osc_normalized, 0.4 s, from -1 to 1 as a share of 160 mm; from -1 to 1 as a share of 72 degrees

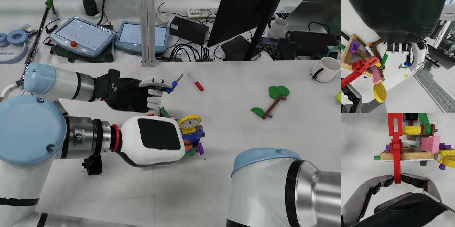R 438 -16 226, 10 0 -100, 15 -99 2, 12, tips 23 113 200, 29 138 202, 11 102 144, -14 105 142, -31 108 141. L 626 -65 254, -10 -95 28, 24 -30 -92, 14, tips -28 104 208, -30 133 209, -15 98 148, 10 103 143, 26 109 141. Camera 189 -13 804, 52 -6 -85, -5 -100 4

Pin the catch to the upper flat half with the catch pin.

[0.001, -0.002, -0.040, 0.000, 0.000, 0.000, 1.00, 0.000, 0.000, 0.000, 0.000, 0.000, 0.000, 0.000, 0.000, 0.000, 0.000, 0.000, 0.000, 0.000, 0.000, 0.000, 0.000, 0.000, 0.000, 0.000, 0.000, 0.000, 1.00, 0.000, 0.000, 0.000, 0.000, 0.000, 0.000, 0.000, 0.000, 0.000, 0.000, 0.000, 0.000, 0.000, 0.000, 0.000]
